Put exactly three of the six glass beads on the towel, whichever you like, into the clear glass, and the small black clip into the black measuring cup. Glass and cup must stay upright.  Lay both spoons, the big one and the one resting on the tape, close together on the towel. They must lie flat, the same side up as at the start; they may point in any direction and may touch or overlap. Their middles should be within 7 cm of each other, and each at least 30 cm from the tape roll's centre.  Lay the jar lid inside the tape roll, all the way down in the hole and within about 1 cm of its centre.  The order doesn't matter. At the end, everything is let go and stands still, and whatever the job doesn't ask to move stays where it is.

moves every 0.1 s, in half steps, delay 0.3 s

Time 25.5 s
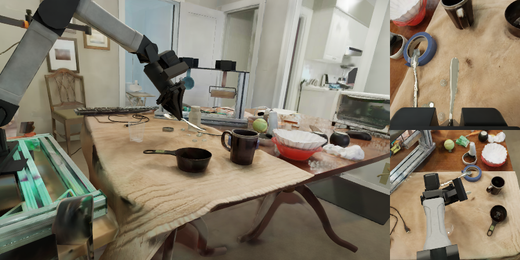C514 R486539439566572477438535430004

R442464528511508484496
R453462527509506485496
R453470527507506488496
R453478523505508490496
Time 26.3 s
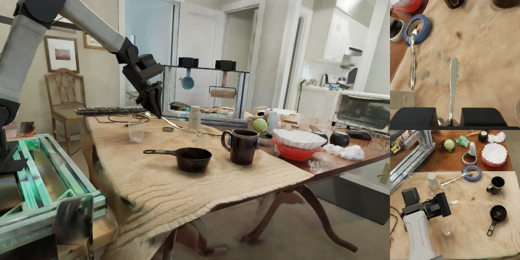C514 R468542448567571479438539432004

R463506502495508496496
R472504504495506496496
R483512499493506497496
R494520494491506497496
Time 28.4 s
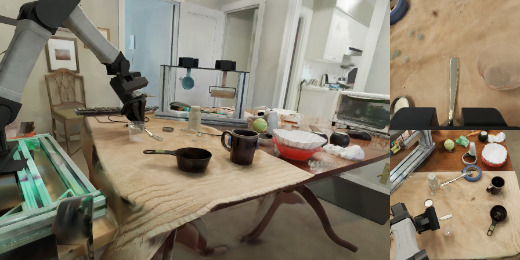C514 R455554448563572470434529431004

R503494508
R502496506
R500498504
hold
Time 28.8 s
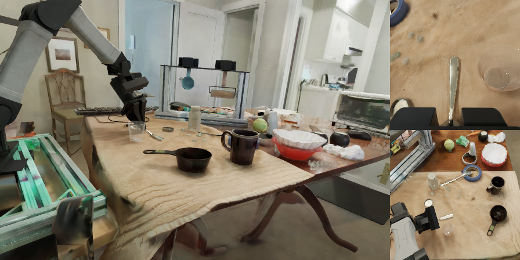C514 R456553448563571469434529431004

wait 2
R501500502502500499515
R501498502502500499515
R500478507505500497514
R496458512510498494500
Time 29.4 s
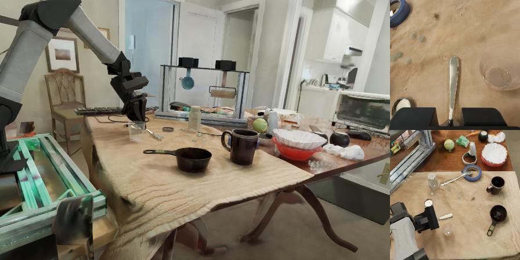C514 R456553448564571470434530431004

R495428518517498489500
R493400519523498488500
R527380509526500485500
R557378497524500485500
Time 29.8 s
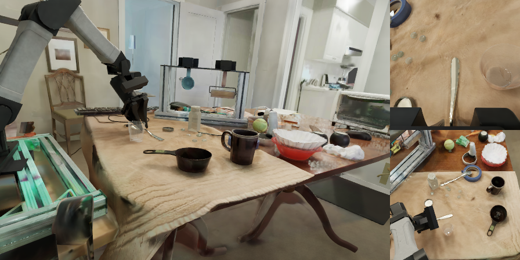C514 R455552450565570471435531431019

R580406491517496489500
R595434482508494495500
R597450488507490496500
R567464505508488497500
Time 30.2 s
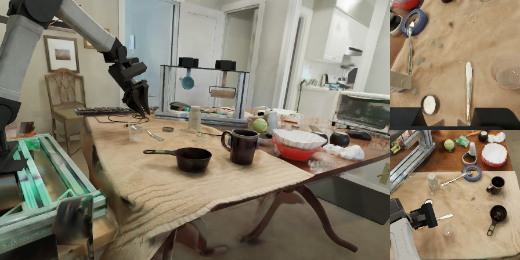C514 R461538451570568477438542434019

R565482513506484498505
R571502511504482502505
R589508505504482502500
R574506500504486500500
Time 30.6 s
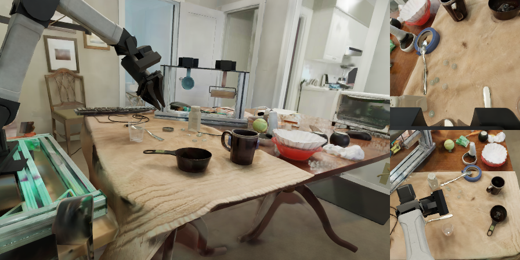C514 R473531448572566479440545434020

R575502502506484498500
R577502510506482498500
R594504513508480497500
R577504505508484497500
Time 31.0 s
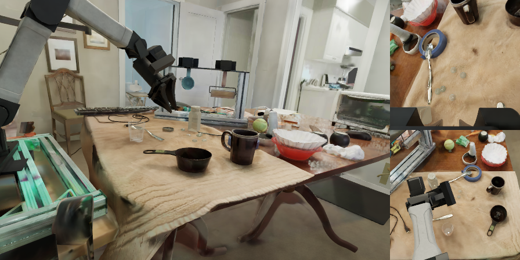C514 R484533446572566481442543431024

R577506501505484497500
R579504504505482497500
R594504509507480496500
R573504503507484496500
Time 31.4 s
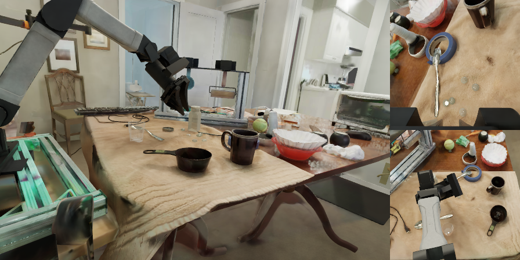C514 R497535446574566485446544428024

R574506497505484497500
R577508498503484498500
R588506503504482495500
R583520497503484498500
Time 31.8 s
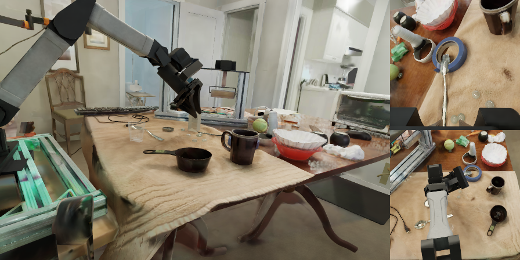C514 R507536445575565488449545426024

R571528492503484501500
R562532496501484502500
R541524497501486502500
R526526500499488503500
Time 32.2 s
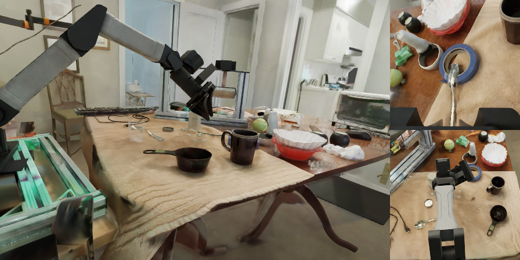C514 R519538445577564492454547425024

R517526501500490504500
R518528503500490504500
R515530497500492504500
R511532495500494507500
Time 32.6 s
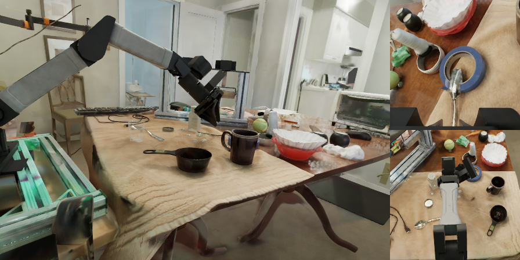C514 R524542446577564494456546423024

R509526492500494504500
R508522495500494504500
R505524492500494507500
R504528495500494507500
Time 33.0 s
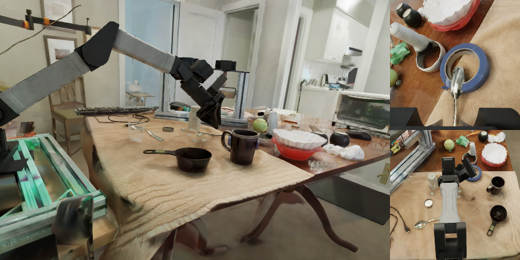C514 R526545447576565495457545422024

R504526495500494507500
R500522493500494507500
R502516492499494506500
R501512490500494504500
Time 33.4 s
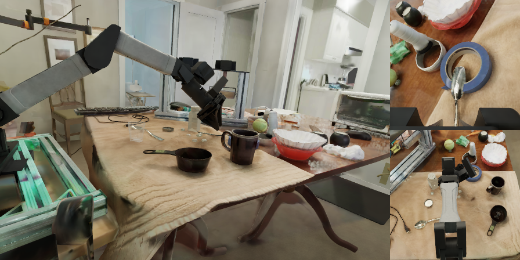C514 R526547448576565495457545422024

R501512490500494504500
R501512490500494504500
R501512490500496504500
R500512493
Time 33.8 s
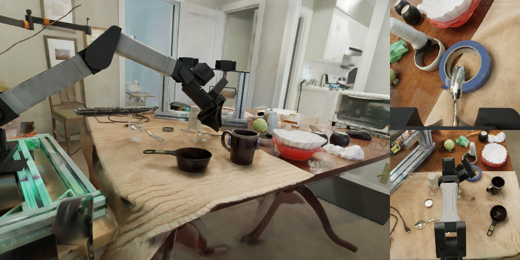C514 R526548448576565496457545421024

R500510496
R497510499
R496510500
R496508500
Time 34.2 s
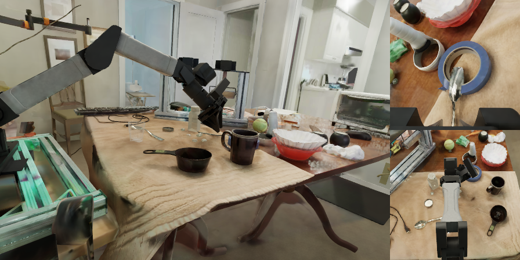C514 R527548446575566497458545421024

R497508499
hold
hold
hold
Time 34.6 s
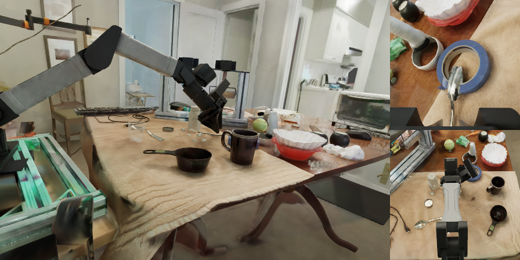C514 R526549446574567498458544421024

R503506501498504501500
R503512498499508503500
R508518497498510504500
R511512495497512502500
R513496494499512498500
R515490493499512498500
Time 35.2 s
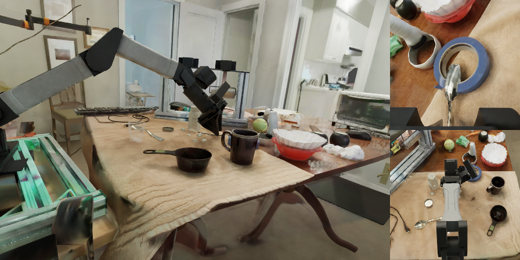C514 R526553446573569497456543421024

R513494491499512498500
R513494491499510498500
R511496491499510498500
R515496490499508498500
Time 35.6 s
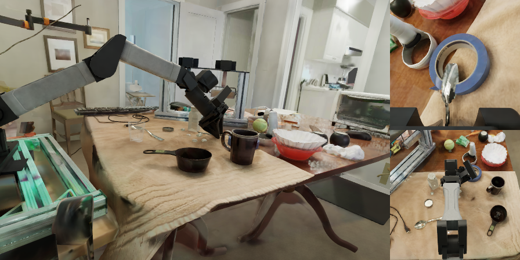C514 R528554447573568495455543422024

R518496491500508496500
R517496489500508496500
R511496488501508497500
R511496488501508497500
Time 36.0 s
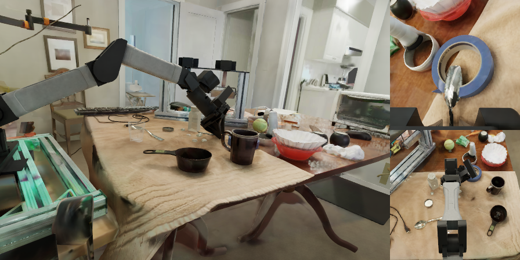C514 R530554448573568495455544422024

R511496488499508498500
R511496488499508498500
R510496486499508498500
R505498485499508498500
R505498485497506499500
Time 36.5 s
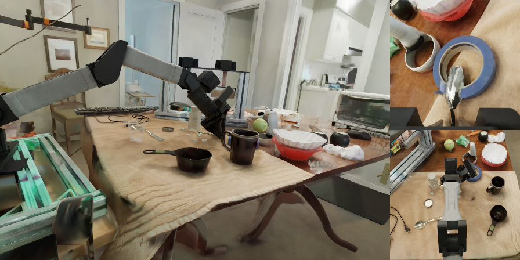C514 R531554448574567495455544423024

R501498487
R500498493
R500498496
R500498496
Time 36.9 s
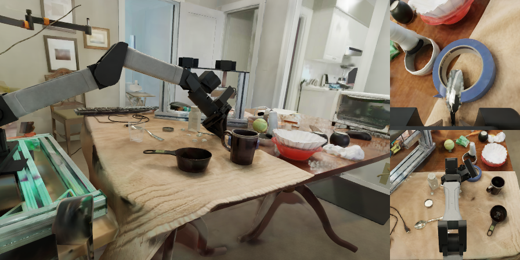C514 R531554447574567494453544423024

hold
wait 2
R499498498500500500475
R499498498500500500475
R501496502502500499489
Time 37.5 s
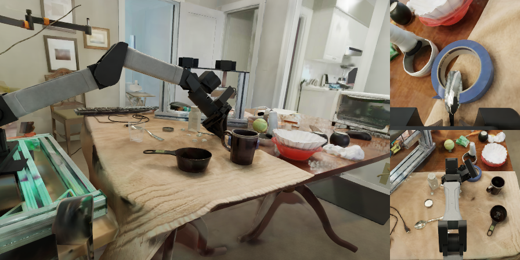C514 R531554446574567493453544424024

R499496503502500499495
R499496503502500499495
R499496503502500499495
R499496503
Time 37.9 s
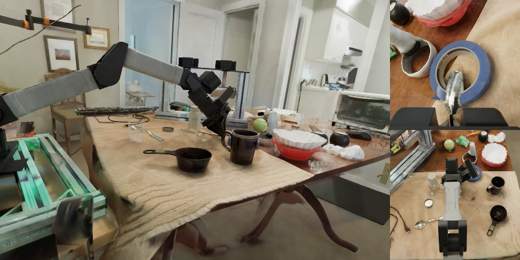C514 R531554446574567492452543424005

R499498503
R499498503
R499496503
R499496503
R499496503
R502470503502498496495
R505442504505498492495
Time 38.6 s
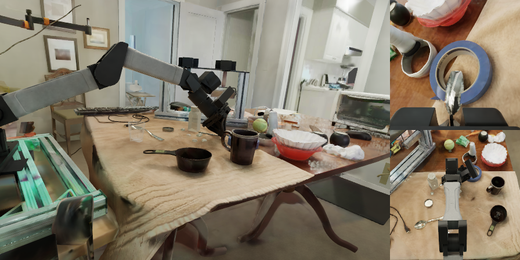C514 R531554446574567492452544424005

R509406496507500486495
R514368489511500481495
R507340474514500477495
R510352482514500477495
R503350479515498476495
R493374485516496478495
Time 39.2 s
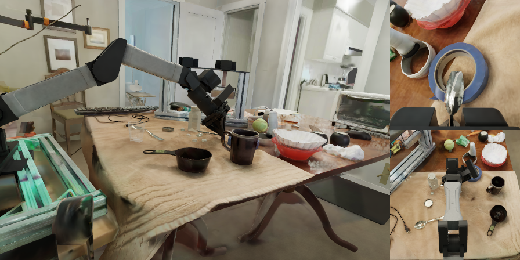C514 R530550443574567491451544424005

R469400482514492484495
R452416502515490486495
R444420524516488485495
R463422538517488482495
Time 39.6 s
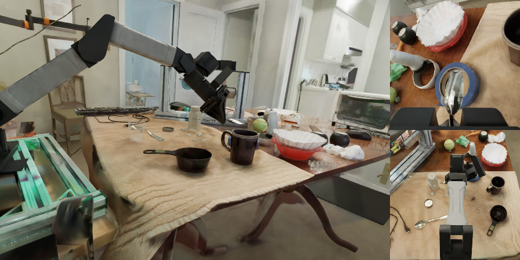C514 R526538435575565491451547427005

R461426551519488481495
R453432568519486481495
R438440573518486484495
R434442575521488484495
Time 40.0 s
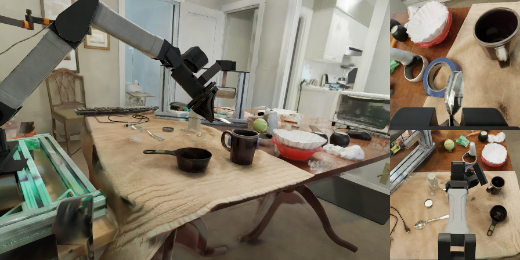C514 R516536432575566491450546427005

R435440570521490484495
R437442564521494484495
R437446562521496484495
R437450562521496484495
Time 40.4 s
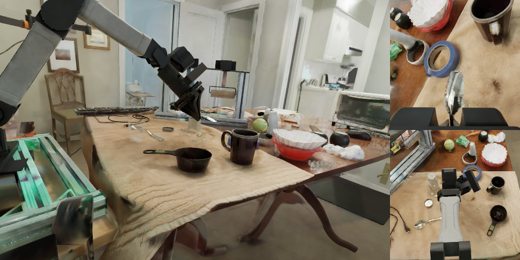C514 R502538438573568497453547425005

R437452562519498485495
R461450551518498484495
R461454551517500486495
R456460550517500486495
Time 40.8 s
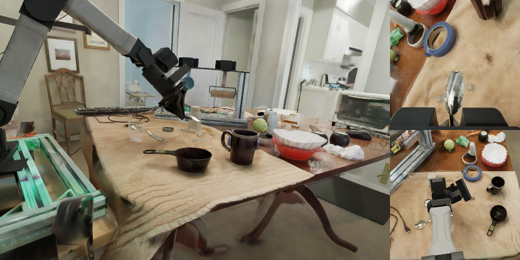C514 R488539443572569501454549426005

R442468551515500490495
R452466552514498489495
R463482545512500492495
R469496537508500495495
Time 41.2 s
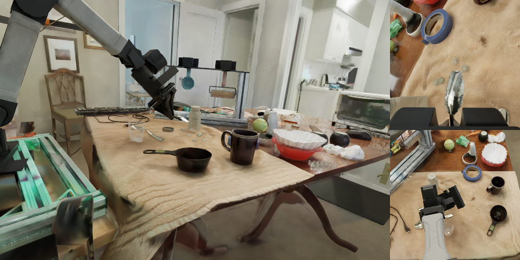C514 R479541447572570502454550427005

R470506531505502497495
R472508534505500497495
R486496533506498494495
R495504525505500497495
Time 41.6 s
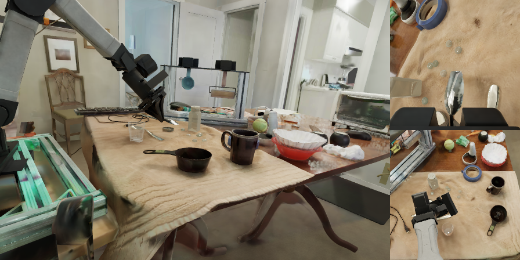C514 R471546449570572502453548426005

R501508521502500496495
R504512521501500497495
R502518522
R501522523500498500495
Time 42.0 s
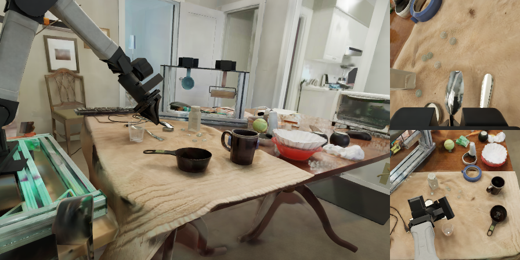C514 R468548450569572501452547426005

R501518523
R503516524502498499495
R505514523502498499495
R506516520500498500495
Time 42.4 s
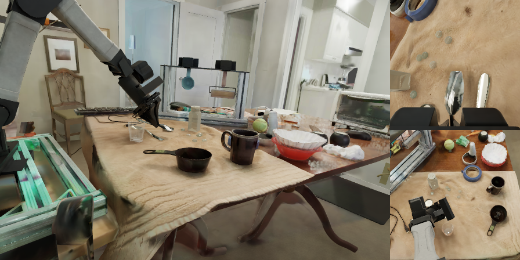C514 R468551450568573499451545426005

R507510522
R508504523
R508498523
R508498523504498495495
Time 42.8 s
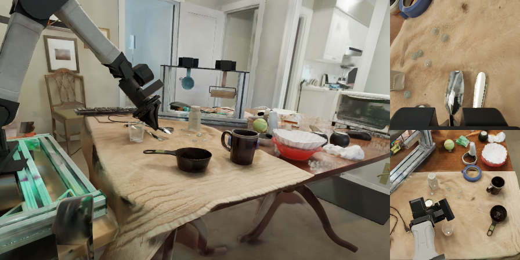C514 R467553449567574498450543425005

R508498523504498495495
R508498523504498495495
R508496523504498495495
R508490523504498495495
R509484521506498494495
R510486515505500497495
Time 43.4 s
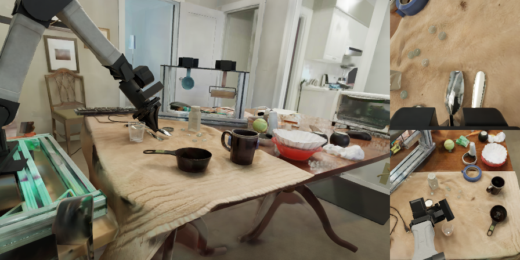C514 R467555450566575497450542425005

R508490509
R505494504
hold
R497504495
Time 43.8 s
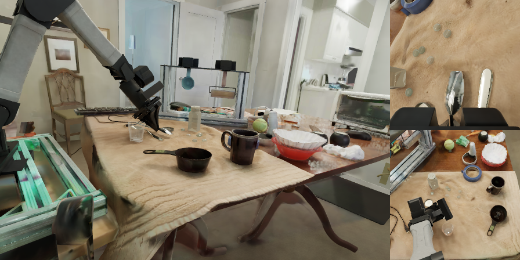C514 R468553452568573500451545425005

R497504495
R497504495
R497504495
R497504495
R497504495
R497504495
R497504495
R497504495
R495504496
R496504498
R496504498
R498504497
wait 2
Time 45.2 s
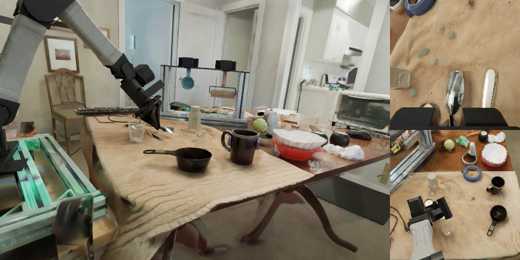C514 R469553453568573500451545426005

hold
R498502501500500500514
R500500500500500500514
R499480503504498495514
R499458506507498493500
R497432509512498490500
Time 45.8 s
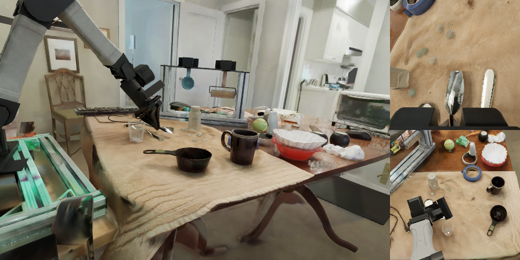C514 R468553452568573499451545426021

R493404512516498485500
R517396496513494487500
R539402480506492491500
R540430477499490498500
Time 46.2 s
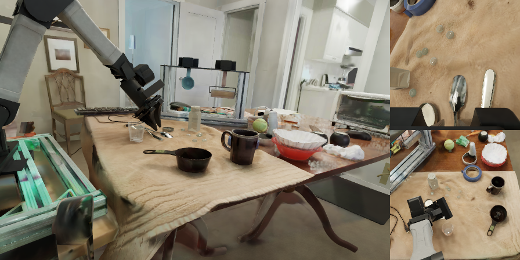C514 R468550453569572501451547426019

R557452466489484505500
R563468465483476511500
R549482473481476512500
R551504468476472518500
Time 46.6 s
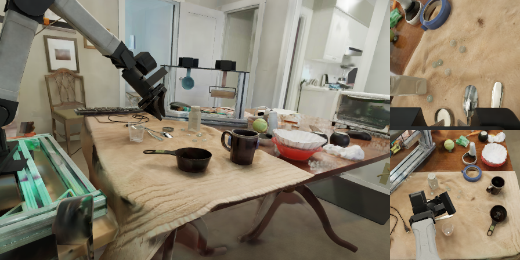C514 R475540450571570502454549426019

R546516464472468523500
R532514472477472520500
R538508466476474518512
R539506465474472519512
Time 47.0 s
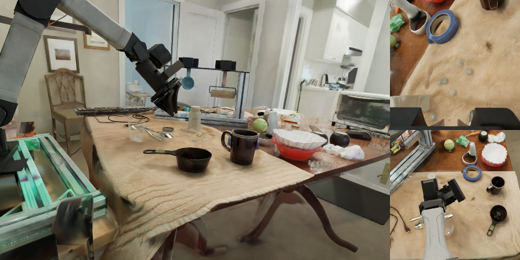C514 R486538445567574502458540418019

R551504468474470519506
R551506458475470521500
R540514455474472522500
R533518460475474523500
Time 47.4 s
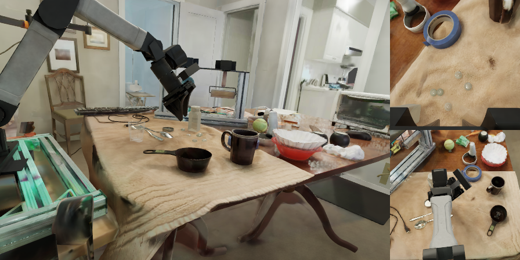C514 R495538441562579500464528411032

R521530465477474524500
R512538471480478525500
R498532475485482521500
R493532481487486518500
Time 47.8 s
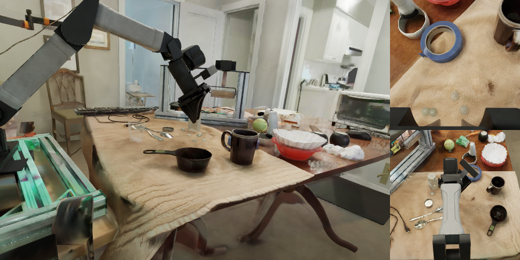C514 R505540436557582496470516406031

R490526488491488515500
R494522494495490510500
R498520497497492509500
R498520497498492508500
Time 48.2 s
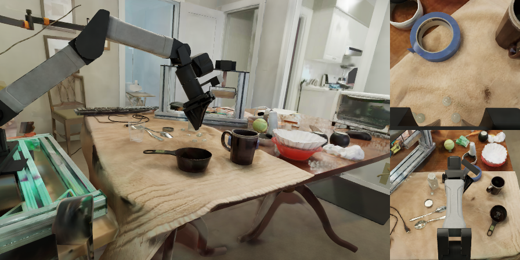C514 R505546433549587492475506403031

R501514497499494506500
R498512501499494506500
R498510504500494504500
R499512506500494504500
